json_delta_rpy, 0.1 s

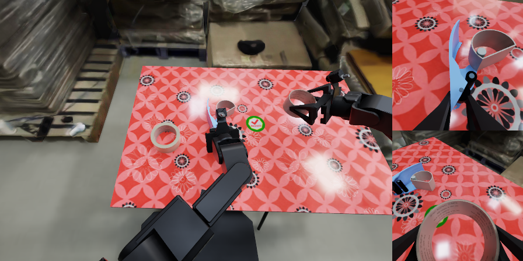R 562 -323 141, 60 60 -53, 70 -71 0, 82. L 514 -60 46, 79 10 -61, 15 -99 3, 19. Base. Camera 214 27 576, 49 -3 -87, -2 -100 2

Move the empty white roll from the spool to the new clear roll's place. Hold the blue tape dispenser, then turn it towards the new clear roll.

{"right": {"grip": 0.41}, "left": {"position": {"x": 0.2, "y": 2.4, "z": -1.2}, "rotation": {"roll": 0.5, "pitch": -0.1, "yaw": 0.0}, "grip": 0.00}}
